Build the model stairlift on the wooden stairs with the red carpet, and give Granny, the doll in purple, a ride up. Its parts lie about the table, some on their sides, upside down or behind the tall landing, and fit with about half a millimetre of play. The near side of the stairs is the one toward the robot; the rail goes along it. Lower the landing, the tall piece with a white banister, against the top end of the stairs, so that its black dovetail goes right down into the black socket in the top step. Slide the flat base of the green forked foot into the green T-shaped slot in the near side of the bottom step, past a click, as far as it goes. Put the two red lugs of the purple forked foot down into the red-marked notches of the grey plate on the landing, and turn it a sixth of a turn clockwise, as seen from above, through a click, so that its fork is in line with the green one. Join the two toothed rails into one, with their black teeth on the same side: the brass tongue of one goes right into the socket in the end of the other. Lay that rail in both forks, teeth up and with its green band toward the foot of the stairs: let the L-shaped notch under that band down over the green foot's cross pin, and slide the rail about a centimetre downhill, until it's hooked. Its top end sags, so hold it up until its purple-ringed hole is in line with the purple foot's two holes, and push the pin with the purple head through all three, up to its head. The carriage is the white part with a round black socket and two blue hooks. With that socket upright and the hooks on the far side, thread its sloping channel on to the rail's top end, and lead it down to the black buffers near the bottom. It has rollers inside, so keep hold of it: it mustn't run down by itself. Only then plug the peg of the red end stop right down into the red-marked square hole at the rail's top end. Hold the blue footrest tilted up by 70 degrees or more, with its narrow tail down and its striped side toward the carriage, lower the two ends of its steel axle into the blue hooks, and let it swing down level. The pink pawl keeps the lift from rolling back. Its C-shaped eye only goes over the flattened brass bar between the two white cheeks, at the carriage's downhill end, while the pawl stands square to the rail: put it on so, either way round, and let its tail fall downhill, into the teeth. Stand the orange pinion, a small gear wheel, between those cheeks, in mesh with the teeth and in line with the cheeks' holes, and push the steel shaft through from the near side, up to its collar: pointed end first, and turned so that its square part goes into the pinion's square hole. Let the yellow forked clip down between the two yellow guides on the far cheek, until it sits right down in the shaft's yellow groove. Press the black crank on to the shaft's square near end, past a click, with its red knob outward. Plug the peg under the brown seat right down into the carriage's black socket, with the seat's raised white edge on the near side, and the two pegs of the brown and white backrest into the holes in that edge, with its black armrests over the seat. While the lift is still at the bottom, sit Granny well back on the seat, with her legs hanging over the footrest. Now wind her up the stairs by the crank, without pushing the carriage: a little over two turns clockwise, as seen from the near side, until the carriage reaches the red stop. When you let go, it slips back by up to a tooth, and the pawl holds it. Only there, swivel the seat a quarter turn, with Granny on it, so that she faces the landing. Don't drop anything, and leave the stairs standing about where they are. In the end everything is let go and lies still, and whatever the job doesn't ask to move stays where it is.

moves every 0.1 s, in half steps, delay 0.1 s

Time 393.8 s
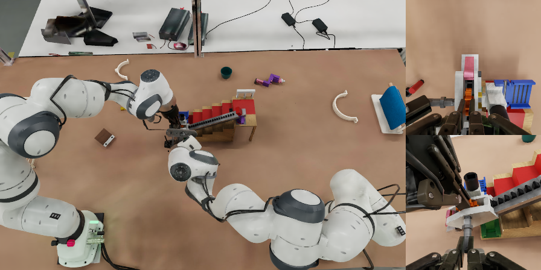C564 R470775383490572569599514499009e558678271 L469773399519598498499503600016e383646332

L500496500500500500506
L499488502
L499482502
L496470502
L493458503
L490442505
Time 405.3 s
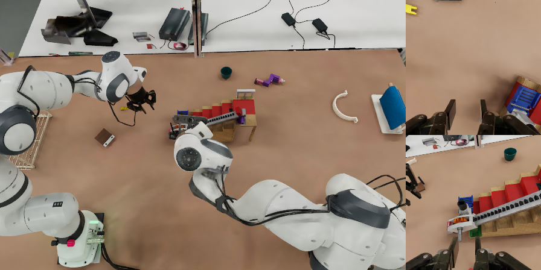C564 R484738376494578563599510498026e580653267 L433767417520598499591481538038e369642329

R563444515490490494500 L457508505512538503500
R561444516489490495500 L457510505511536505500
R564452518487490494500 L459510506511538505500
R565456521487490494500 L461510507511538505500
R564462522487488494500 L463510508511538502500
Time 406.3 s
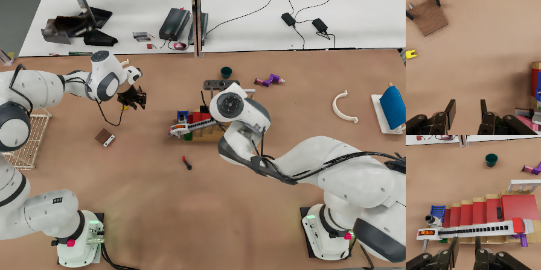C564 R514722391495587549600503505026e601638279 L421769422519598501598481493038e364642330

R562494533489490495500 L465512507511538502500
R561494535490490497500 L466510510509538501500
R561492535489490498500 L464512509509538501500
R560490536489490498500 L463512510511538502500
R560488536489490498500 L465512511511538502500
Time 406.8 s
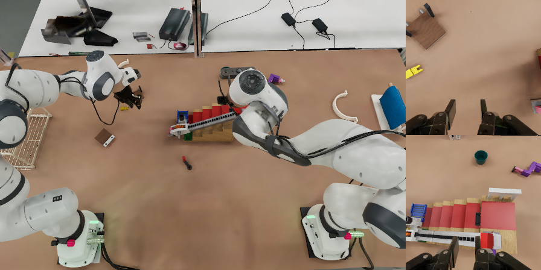C564 R531723400497591541599499510026e607635284 L415771424520598501594482470038e361643331

R559488538489490498500 L465510511511538502500
R556488539488490500500 L466510510510538503500
R557486541488490500500 L467510513510538503500
R557486541488490500500 L467510513509538501500
R555482545488490500500 L468508514509538501500
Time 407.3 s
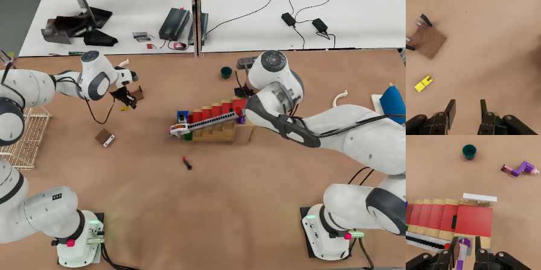C564 R545724408498594533599497515026e610634288 L410773426519598502586485451038e359644332

R554480547488490500500 L466508517509538501500e480506506
R550476552488490500500 L465508519509538501500e481508507
R553474555490492501500 L465508519511536502500
R555474559490492501500 L464508520511536502500
R559474561490492501500 L463510519511536502500
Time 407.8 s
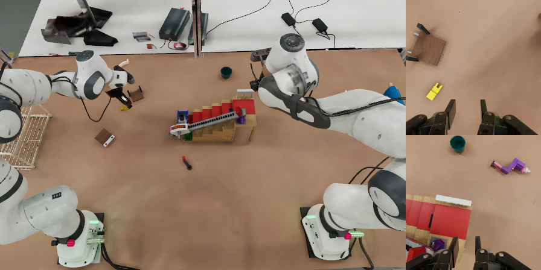C564 R561725415499597524598496521026e613633294 L404774429519598502572487432038e356645333

R559474561490492501500 L460510520509538501500
R559476564491492499500 L460512520509538501500
R562476568491492499500 L459512522509538501500
R563478569492492498500 L461510521509538501500
R569482572493492496500 L461510521509538501500
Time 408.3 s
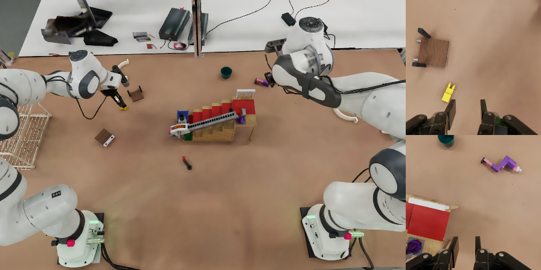C564 R577725424497599514596499527026e618633304 L396776433519598503554492416038e352647335

R570484573493492496500 L461510521509538501500
R571486571493492496500 L461512521509538501500
R570490573495492497500 L460514523509538501500
R570494573495492497500 L458518523509538501500
R570496573495492497500 L458520523509538501500
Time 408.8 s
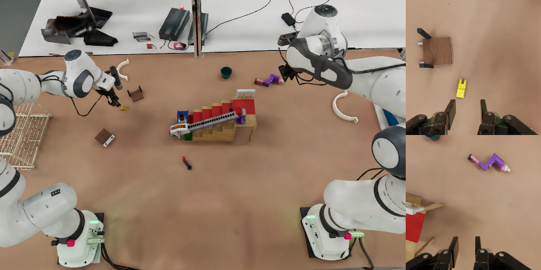C564 R590728432498600507595500531026e623634315 L390779436519598504535497407038e348650337

R570500573496492495500 L469530521507528500500
R567498571496494495500 L481538516504520500500
R560496567498496496500 L492540514504512500500
R545490558e516520547 L497534510504510500500
R536486552502496497500e510516537 L498520508504508500500
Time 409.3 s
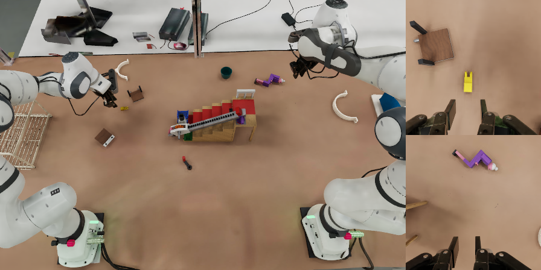C564 R605734441498600500594502535026e629638326 L385786438519598503523499403038e343654340

R530482546503496495500 L498508508503506502500
R520478540503498495500 L498498508
R517476538504498493500 L498494508
R515476537504498493500 L497494505
R513476536506498494500 L495496504
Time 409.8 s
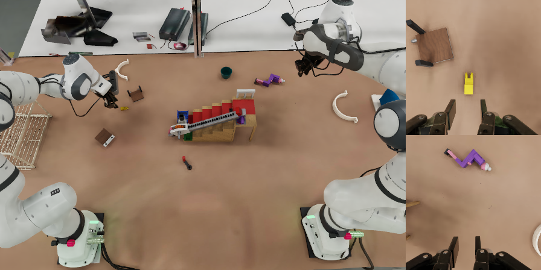C564 R610735445497600498593503536026e631640331 L385787439520598504521499402038e342656342

R514476534506498494500 L496498502
R514476534506498494500
R514476534506500494500
R509474531506500494500
R506472529506500494500
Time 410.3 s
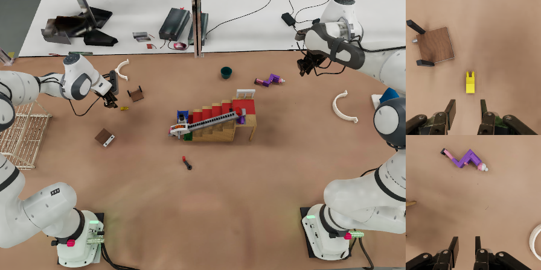C564 R613737446497600498593503537026e632641333 L384787439518598504520501402038e342656342

R503470525506500494500
R502470524506500494500
R502470524506500494500
R502470524506500494500
R499474521505500496500
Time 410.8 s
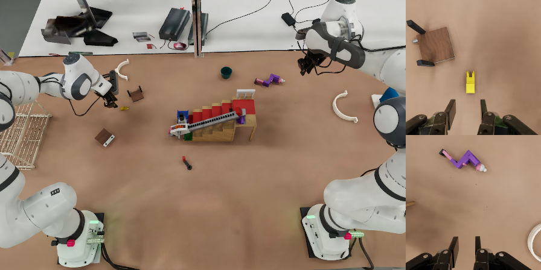C564 R613735448499600498593502537026e633641333 L385787439518598504520501402038e342656342

R496482514
R498494508
hold
R498504499
hold
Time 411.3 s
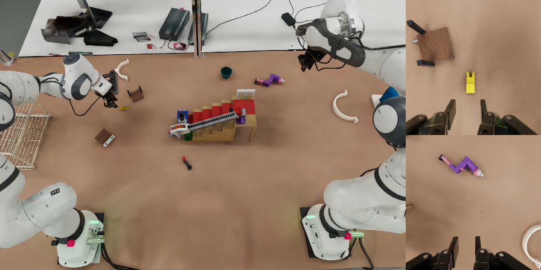C564 R613733450500600500593500538026e632642334 L385787439518598504520501402038e342656342

hold
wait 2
L503514499
L507530500
L510546499
L512556500
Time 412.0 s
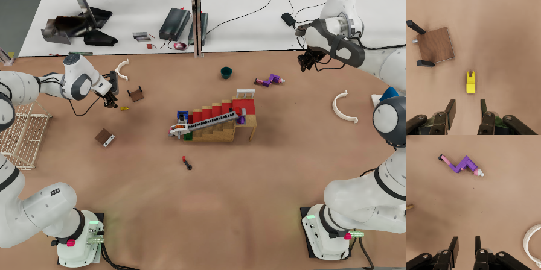C564 R613733450500600500593501537026e633642334 L385788440518598505519501402038e342657342

L512554500
L513548501
L510540503
L508534507
L506528509
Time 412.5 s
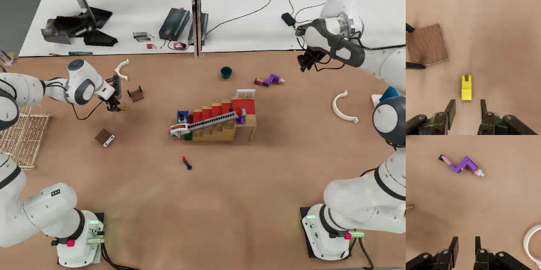C564 R613733450500600500593501537026e632642334 L386795438519598504519501402038e341660345

L505528510
L505528510
L505526510
L504524509
L504522509
